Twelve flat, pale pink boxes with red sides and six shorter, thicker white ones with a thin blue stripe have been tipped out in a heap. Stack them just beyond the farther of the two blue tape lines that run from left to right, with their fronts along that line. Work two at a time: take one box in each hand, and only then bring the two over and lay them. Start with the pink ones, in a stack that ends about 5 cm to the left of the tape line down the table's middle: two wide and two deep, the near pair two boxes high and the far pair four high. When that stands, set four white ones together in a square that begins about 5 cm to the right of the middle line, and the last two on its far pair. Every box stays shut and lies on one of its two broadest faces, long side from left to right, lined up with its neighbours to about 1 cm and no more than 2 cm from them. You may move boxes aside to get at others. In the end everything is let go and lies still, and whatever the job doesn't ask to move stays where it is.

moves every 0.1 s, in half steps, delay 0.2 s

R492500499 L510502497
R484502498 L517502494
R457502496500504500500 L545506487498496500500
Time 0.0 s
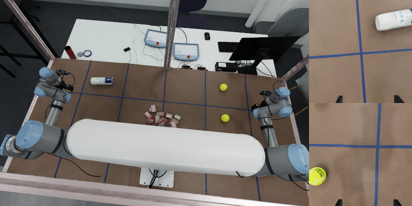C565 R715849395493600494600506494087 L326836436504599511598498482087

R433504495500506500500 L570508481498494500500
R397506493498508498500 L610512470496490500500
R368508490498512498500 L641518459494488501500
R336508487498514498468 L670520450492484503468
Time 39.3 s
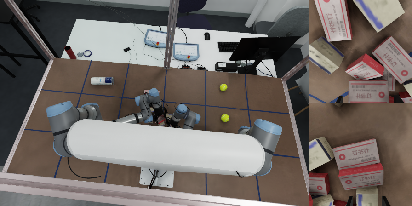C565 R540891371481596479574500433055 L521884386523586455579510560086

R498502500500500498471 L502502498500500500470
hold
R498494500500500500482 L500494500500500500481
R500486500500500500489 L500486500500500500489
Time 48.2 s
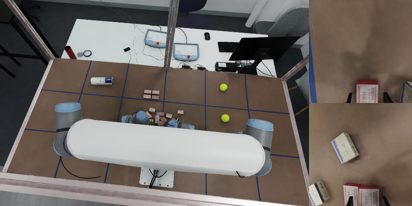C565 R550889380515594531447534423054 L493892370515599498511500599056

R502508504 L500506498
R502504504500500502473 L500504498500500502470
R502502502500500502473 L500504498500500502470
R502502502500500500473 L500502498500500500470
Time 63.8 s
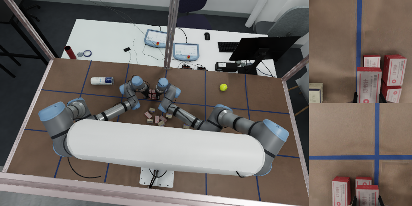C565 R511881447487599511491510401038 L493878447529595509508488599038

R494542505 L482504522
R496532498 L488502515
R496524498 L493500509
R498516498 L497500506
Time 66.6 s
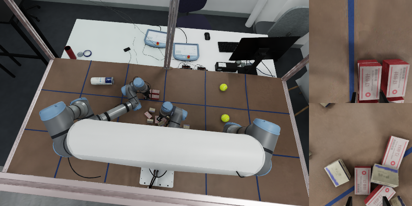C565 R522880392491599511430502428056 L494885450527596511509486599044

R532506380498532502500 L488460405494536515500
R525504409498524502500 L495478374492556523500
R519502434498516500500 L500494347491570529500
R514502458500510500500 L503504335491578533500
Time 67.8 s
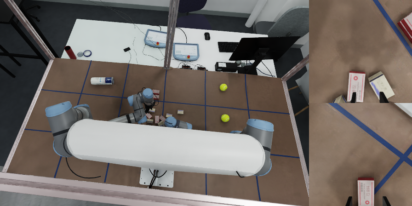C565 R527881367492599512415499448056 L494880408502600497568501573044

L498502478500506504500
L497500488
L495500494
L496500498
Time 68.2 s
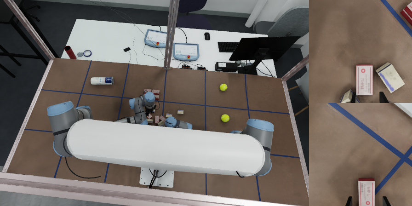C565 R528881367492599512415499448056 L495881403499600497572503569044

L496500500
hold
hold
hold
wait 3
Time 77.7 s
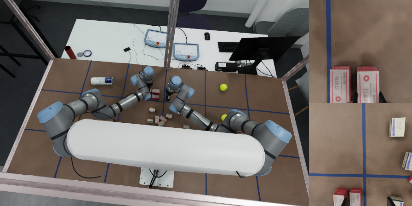C565 R533858433485598510490508401069 L493885465500600499512501599038

R522488484 L502504496500502500509
R515494492 L502494496500502500509
R512498497 L500484498
R508498499 L500464496
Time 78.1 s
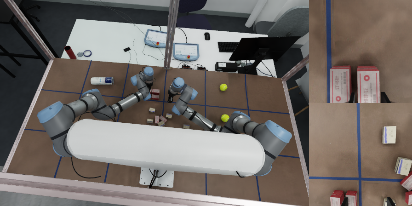C565 R536856430485598510490508401069 L493885465501600499512501599048

R508498499 L498448496
R506498501 L498440480500506500500
R506500501 L500436466502514500500
L509446435502532502500
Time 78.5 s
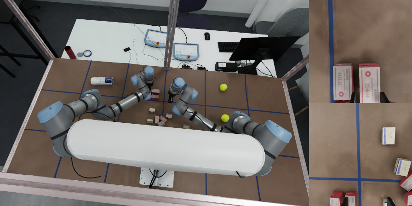C565 R537856430486598510490508401069 L494882464501600499513501599046

L515458408504546502500
L525478375506572501500
L531490350508590499500
L535500333510610499500
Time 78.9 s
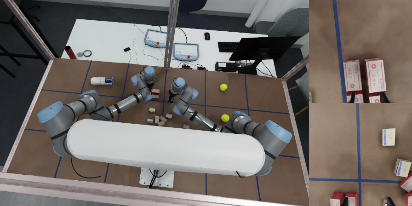C565 R538856430486599510490508401069 L496875457501600500524500597046

L536506323510622497500
L537508319512630497500
L539510317512634495500
L538510323509626493500
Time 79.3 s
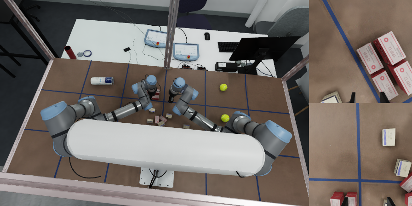C565 R538856430486598510490508401069 L500875438502600504562496578046

L536510329507618493500
L532508346505602493500
L529506358505586493500
L526506381504568496500
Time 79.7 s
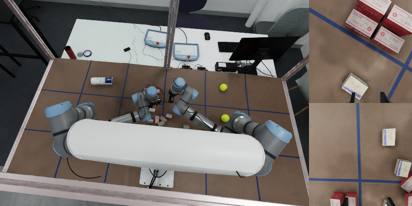C565 R538856430486598510490508401069 L505876416507600505593492535046

L521504397504552496500
L516504422502538498500
L510502443502526498500
L506502463500516498500
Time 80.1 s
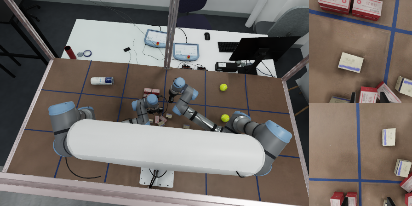C565 R538856430486598510490508401069 L509877401511599504599489505046

L502502480500508500500
L499500490
L498500496
hold
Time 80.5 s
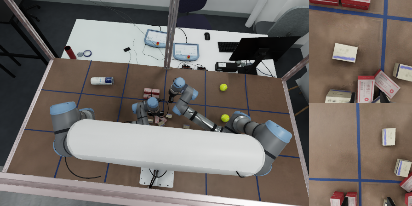C565 R537856430486598510490508401069 L510877395512599503599488497046

L496500500
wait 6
L502508500
L504516500
L504528500
L506540499502502500500
L508544499
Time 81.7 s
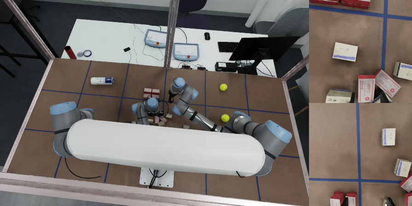C565 R537856430486599510490508401069 L510878395512599503599489496046

L508546499
L508544499
L508544499
L508538499
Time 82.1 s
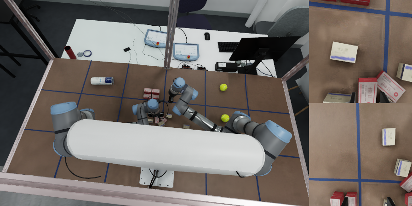C565 R537856430486598510490508401069 L510883395511599504599489496046

L508536499
L508528499
L508522499
L506514497
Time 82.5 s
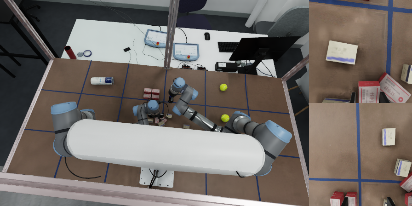C565 R537856430486598510490508401069 L511888395511599504599489495046

L506508497
L506504497500500500480
L506502497500500500480
L506502497500500500480
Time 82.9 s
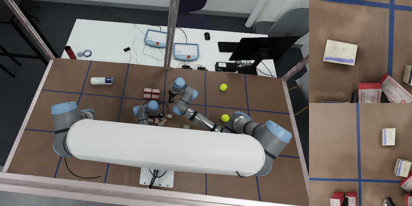C565 R537856430486598510490508401069 L511890396511599504599489495046

L504500498
L500500504500500500488
L495498511500500500488
L490496521500500500488
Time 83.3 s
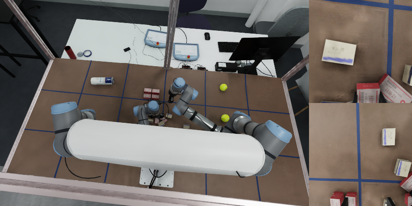C565 R537856430486598510490508401069 L512890395511599504599489495038

L485494532
L480492540
L479490544
R498502496498494500500 L480490540
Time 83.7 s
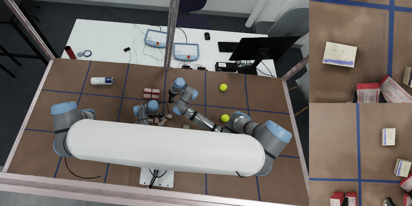C565 R537856430486598510490508401069 L511890397511599504599489495038

R495504494498486500500 L482492536
R490512485498466500500 L487486526
R488518477498450500500 L490480519
R480528466496422500487 L491462511
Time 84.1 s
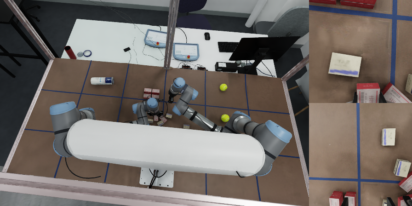C565 R537856429485599509492508401069 L509889401512599504599489495038

R475538454496400500487 L493444507
R470546445494380499487 L480436502498486500490
R465548439494368499490 L466432498494472503490
R463550435494360499500 L445440492488444503490
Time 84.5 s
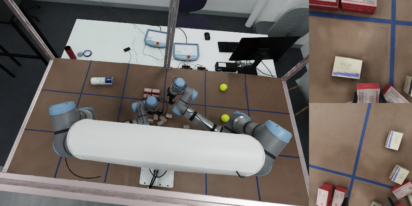C565 R536859426484599503521507402065 L509885403512599504599489495038

R463552434496358498500 L428446485482420504490
R465552433496356498500 L416458483478400502490
R465552433496354496500 L407466480474384501490
R465554433496354496500 L405474480472376497490
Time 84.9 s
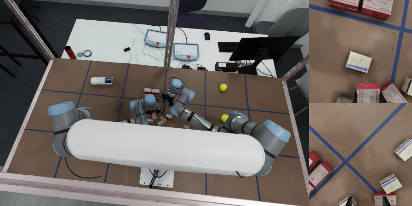C565 R532865419486599492570504429056 L504878402510599502598490515038

R465554433497354494500 L405480478471370495490
R465554435497354494500 L405482480473370491490
R465552435499354494500 L407484480474372487490
R467550439499362494500 L411484479478382486490
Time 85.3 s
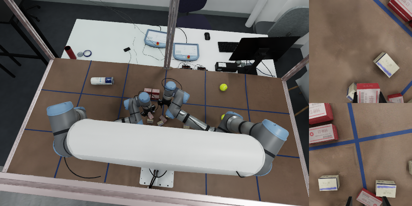C565 R528871411495599485598502482056 L493875399511599496578494562038

R468546443500370496500 L416486481482394484490
R473540451500388496500 L424486482486412485490
R476534458500404496500 L430488485489428487490
R483526468500428498500 L444490488493448491490
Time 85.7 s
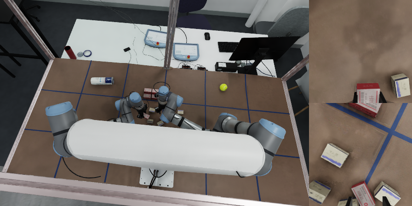C565 R524877404506599486592500540056 L482873396519598494538498592038

R486518477502446498500 L455490493495462492490
R490512485500466498500 L469492495498476496490
R493506491500480500500 L480494500498486498490
R495502494500490500500 L488496501500494498490
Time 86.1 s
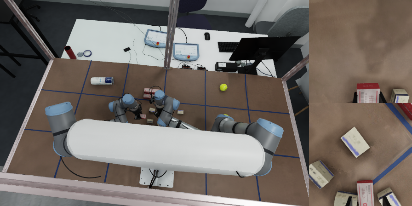C565 R522881399512599489572499569056 L475872394525597497513500599038

R498502496 L494496503
L496496502
L496496502
L496496500
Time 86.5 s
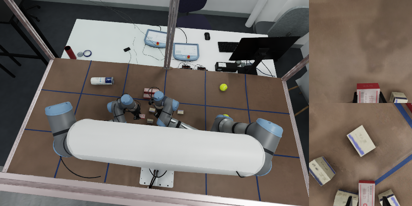C565 R521881399513599490569499572056 L474872394526597497510500599038

hold
hold
hold
hold
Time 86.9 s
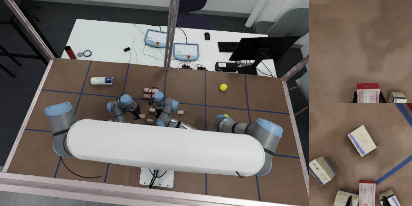C565 R521881399513599490569499572056 L474872394526597497510500599038

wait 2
R498508504500502500494
R497514506500502500494
R499528508498504502494
R499536508
R499540506
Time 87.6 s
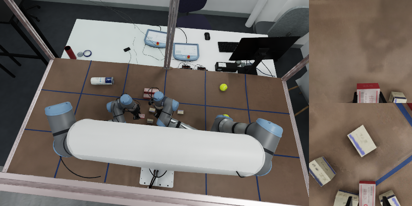C565 R521882399513599490569499572054 L473872394526596497510500599038

R500542504498504502500
R502542502
R504542498
R504540496
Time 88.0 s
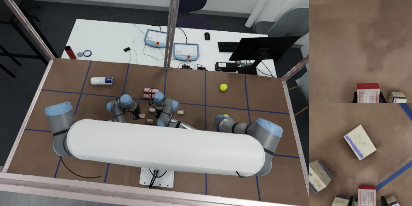C565 R521887400512599489570500571050 L474872394526596497510500599038

R506538495
R506530495
R504524496
R504516498
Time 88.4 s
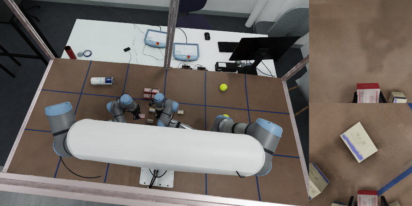C565 R521891399511599489571500570050 L474872394526597497510500599038

R504510498
R502506500500500500477
R502504500500500500476
R502504500500500500476
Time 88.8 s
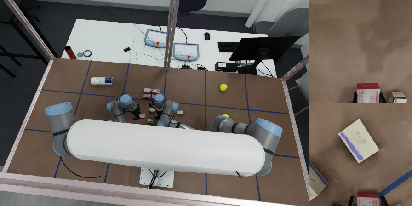C565 R521893399511599488571500570050 L474872394526597497510500599038

hold
R502494500500500500488
R500484500500500500489
R502462500500500500462
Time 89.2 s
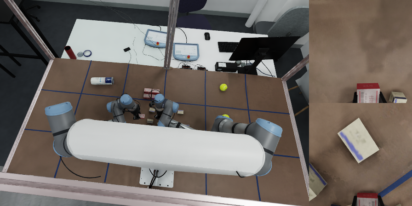C565 R521894399511599489571500570038 L474872394526597497510500599038

R500440500500500500462
R500424502500500500462
R500416504
R500428504
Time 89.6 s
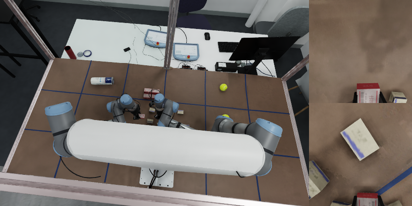C565 R521890398511599488571500571038 L474872394526597497510500599038

R500440504
R498456504
R496470504
R496480504
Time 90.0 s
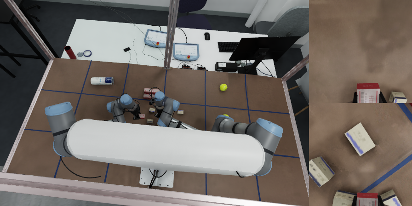C565 R522883398511599488571500570038 L474872394526597497510500599038

R496486504
R496490504
R498490504
R498492504
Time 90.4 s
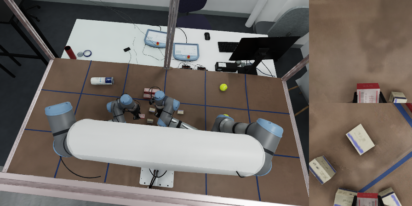C565 R522881398511599488571500570038 L474872394526597497510500599038

R498494504
R498496502
hold
hold
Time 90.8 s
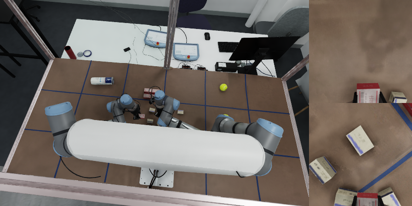C565 R522880399511599488571500570038 L474872394526597497510500599038

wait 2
R501502506500504500490 L501500506
R499500514500508500490 L503500512
R499498532500522500490 L505500528
R497496549500536500490 L509498543
R495492569500560500490 L511498565
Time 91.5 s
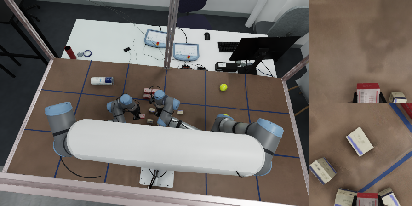C565 R521879400511599488572500569038 L474872395526597497510500599038

R493488587500580500490 L515496583
R492486599500602500490 L519496607
R491486608500618500490 L521496624
R491484609500628500490 L525494642
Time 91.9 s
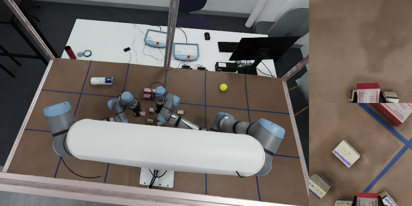C565 R521878407508599486585500552038 L475872401526597497510500599038

R491484609500636500490 L526494656
R493484605500638500490 L527492664
R493486603500640500490 L528492668
R493486603500640500490 L528492668
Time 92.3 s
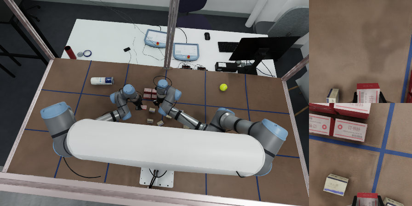C565 R520876420500599484600500503038 L477872417526597497510500599038

R493486603500642500490 L530492670
R493486605500642498490 L529492664
R493484607500642498490 L529494658
R492486611500640498490 L525500644
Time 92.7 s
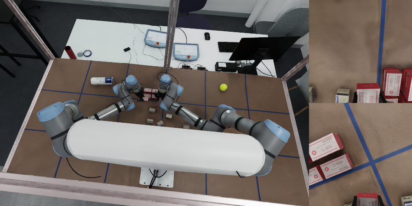C565 R519875432492599487585500447038 L481871437526597497510500599038

R492486615500638500490 L524506630
R490494616500626500490 L523518608
R490500614500614500490 L522526590
R490514600500592500490 L519538564
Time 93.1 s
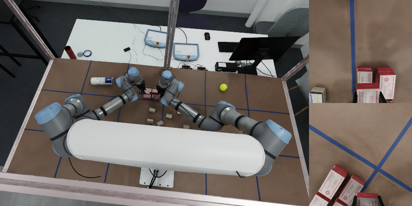C565 R517873445487599494541499409038 L484872455526597497510500599038

R489528588500572500490 L517544545
R489542564502546500490 L513544527
R488550543502528500490 L512540515
R491548525500514500490 L511536505
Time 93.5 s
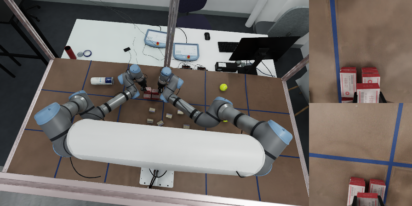C565 R516874458486599499501499400038 L486876464526597497510500599038

R493544511500506500490 L510528501
R492536501 L508522499
R494528497 L506516499
R496518496 L506510499
